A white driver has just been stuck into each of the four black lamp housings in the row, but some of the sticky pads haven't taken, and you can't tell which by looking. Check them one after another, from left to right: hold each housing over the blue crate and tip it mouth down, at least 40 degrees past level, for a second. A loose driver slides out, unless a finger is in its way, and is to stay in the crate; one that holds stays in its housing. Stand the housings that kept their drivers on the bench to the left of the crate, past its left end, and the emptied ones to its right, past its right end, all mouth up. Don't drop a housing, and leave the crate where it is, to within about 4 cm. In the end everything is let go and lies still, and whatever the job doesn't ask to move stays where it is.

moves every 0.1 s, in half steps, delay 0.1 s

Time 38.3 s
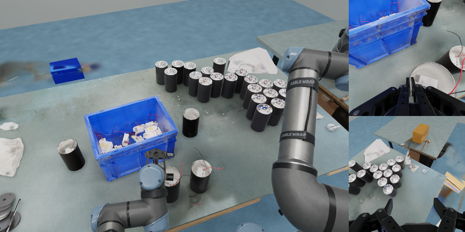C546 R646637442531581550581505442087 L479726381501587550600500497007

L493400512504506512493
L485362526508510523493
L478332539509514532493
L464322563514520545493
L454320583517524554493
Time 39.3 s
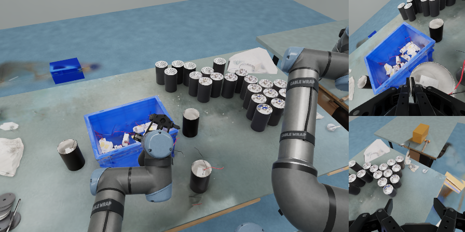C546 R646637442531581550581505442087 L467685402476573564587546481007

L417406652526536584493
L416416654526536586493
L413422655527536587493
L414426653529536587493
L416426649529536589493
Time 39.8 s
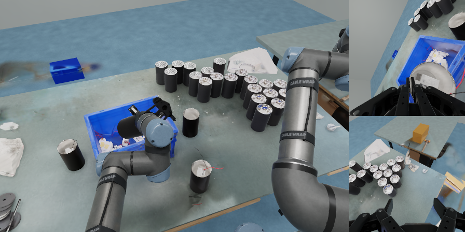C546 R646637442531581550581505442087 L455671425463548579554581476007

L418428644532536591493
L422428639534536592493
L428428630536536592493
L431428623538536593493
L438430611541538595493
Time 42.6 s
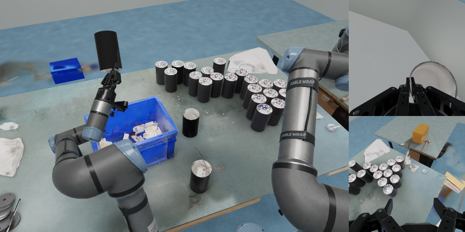C546 R646637442531581550581505442087 L434642465523452585431554549007

L569518506482488460493
L595526511473482444493
L616534512469478433493
L632542515463474422493
L643548515460472417493
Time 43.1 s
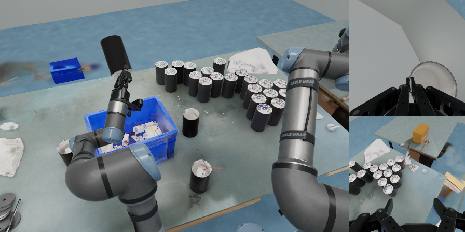C546 R646637442531581550581505442087 L447645467504459591445576536007

L648552513459472414493
L653552512458472412493
L654552509458470412493
L656552509458470412493
L657548507458470412493
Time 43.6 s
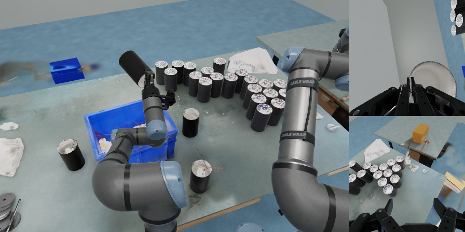C546 R646637442531581550581505442087 L469654471476486596483598510007

L659548508458470412493
L657548507458470412493
L657546507461470411493
L657550507461468411493
L655552507460468413493
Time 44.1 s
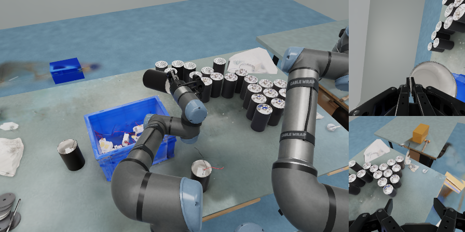C546 R646637442531581550581505442087 L492662473464522591530595489007

L655560507458468412493
L654568509458470412493
L652576508458470412493
L650582507458470412493
L646596507458470412493
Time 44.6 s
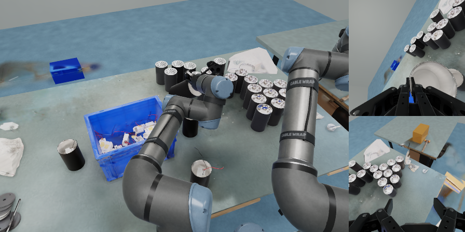C546 R646637442531581550581505442087 L515672476470556577571567479007

L642606506458470412493
L628630504460472417493
L615652504463474422493
L584678502470478436493
L554696500475482449493
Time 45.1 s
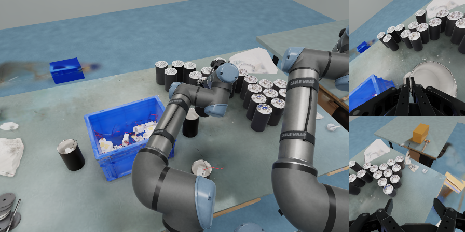C546 R646637442531581550581505442087 L534691477490579560595526481007

L530710499480486459493
L516720498483488467493
L508714497485490472493
L505706498488492476493
L503676497492494482493
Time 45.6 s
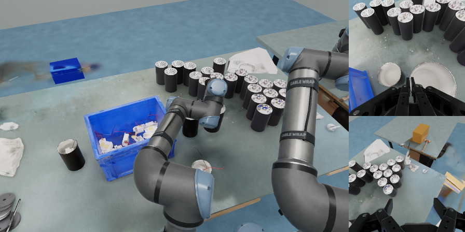C546 R646637442531581550581505442087 L538722477502586552599506487007

L501650498494496487493
L501614498497498492493
L501588498
L501558498
L501536498
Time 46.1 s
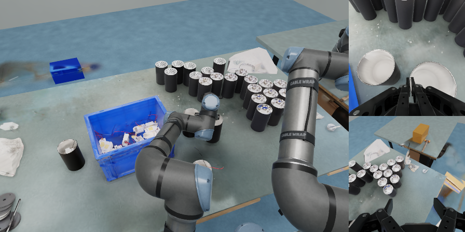C546 R646637442531581550581505442087 L538741477506587550599500488007

L500520500
L500510500
L500504500
hold
hold
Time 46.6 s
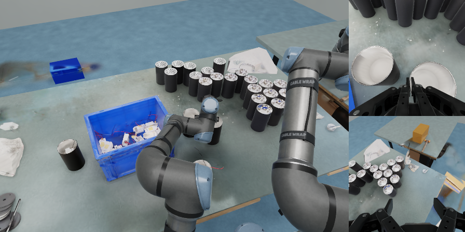C546 R646637442531581550581505442087 L538744477506586550599500488007

hold
L499500497499500502530
L499500497499500502530
L499500497499500502530
L499498497499500502530
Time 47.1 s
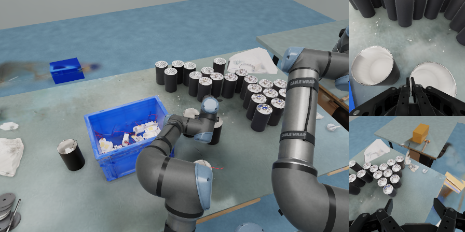C546 R646637442531581550581505442087 L538744477506586550599500488013

L500482496500500500524
L501466492500500500508
L500432485
L498400478
L488376445500506500500
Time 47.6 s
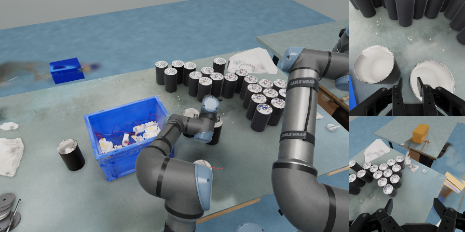C546 R646637442531581550581505442087 L538740475506587549599500488036

L479364414500512500500
L463384373500522500500
L451408340500530500500
L442440319501536498500
L436464306503540499500
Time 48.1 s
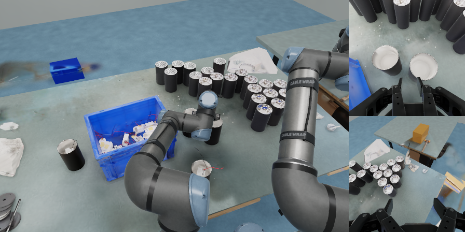C546 R646637442531581550581505442087 L533724459510587548598500479037

L435486299503540499500
L435502294503540499500
L436514295503536499500
L436524297500536500500
L442528314500530500500
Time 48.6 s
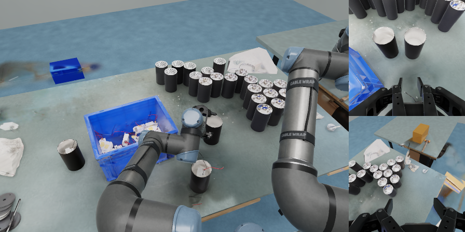C546 R646637442531581550581505442087 L524724429520587545591500459037

L447530332500528500500
L458526364503522499500
L468522392503516499500
L479514429503510499500
L488506456503506499500
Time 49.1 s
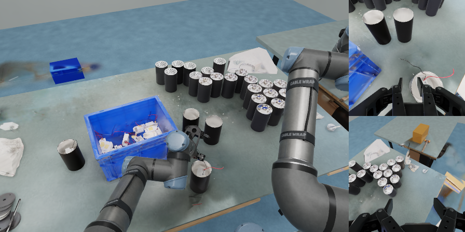C546 R646637442531581550581505442087 L517728407526587543586500449037

L494500478
L497498490
L500496496
L498496499
L500496500
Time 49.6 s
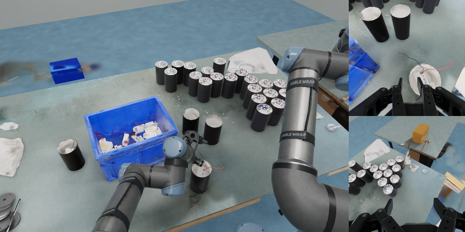C546 R646637442531581550581505442087 L516729404526587543585500447037

L500496500
hold
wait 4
L502518505
L504534510
L508564518497500501494
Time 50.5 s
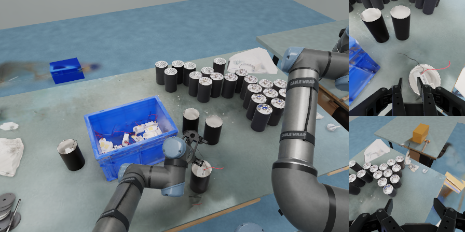C546 R646637442531581550581505442087 L516729404527586543585500447037

L510592523497500501494
L512596524497500501491
L510594523500500500491
L508570516500500500466
L505548509500500500470
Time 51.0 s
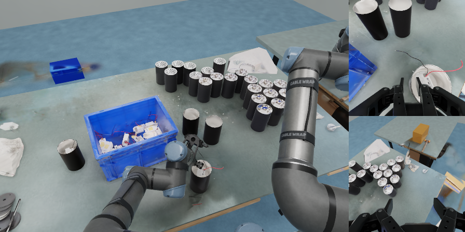C546 R646637442531581550581505442087 L517741408526586543585500447029

L503528503500500500471
L502516501500500500473
L500508500500500500482
L500506500498500499493
L501488498497500501493
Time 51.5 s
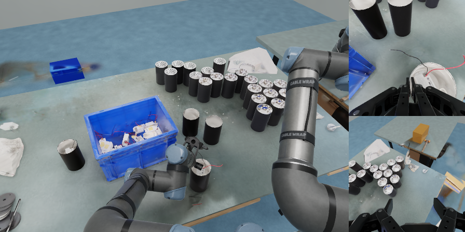C546 R646637442531581550581505442087 L518744409526586543585500447007

L499470497497500501493
L499436497
L500402500
L500394500
L500398500
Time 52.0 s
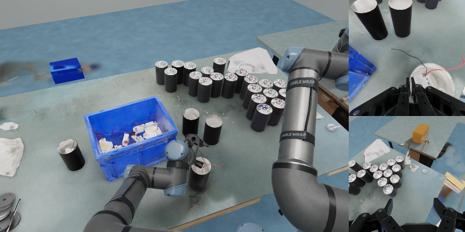C546 R646637442531581550581505442087 L518737409526587542585500448007

L500424500
L500448500
L500470500
L500482500
L500490500
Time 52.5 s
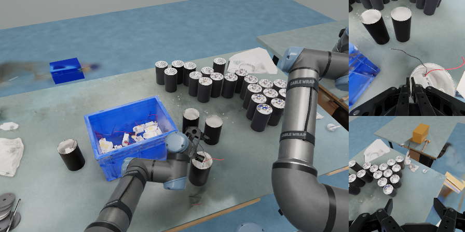C546 R646637442531581550581505442087 L518728408526587542585500448007

L500492500
L500494500
hold
hold
hold
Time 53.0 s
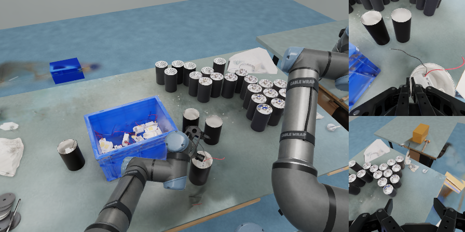C546 R646637442531581550581505442087 L518727408526587542585500448007

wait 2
L499486502
L497468501501502503493
L494430504505502504493
L491398507508502507493
L482356512512504513493
L474326517514506519493
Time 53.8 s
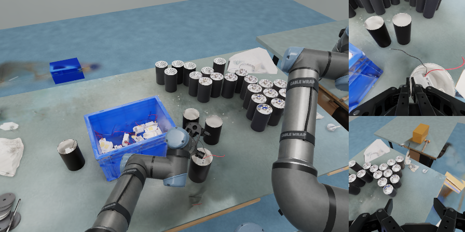C546 R646637442531581550581505442087 L517718409525586544585503447007

L453310531521508528493
L436304541524512536493
L410314556533514546493
L392326569539516553493
L373348580543518559493
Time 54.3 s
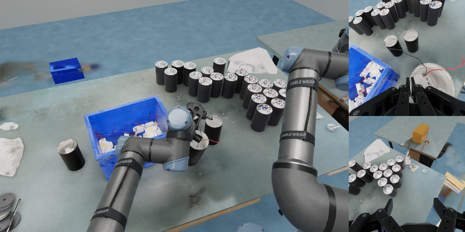C546 R646637442531581550581505442087 L508690415513583554579525444007

L360366590547518564493
L351386597550520568493
L344404603551520570493
L339422605553520571493
L336436606552520573493
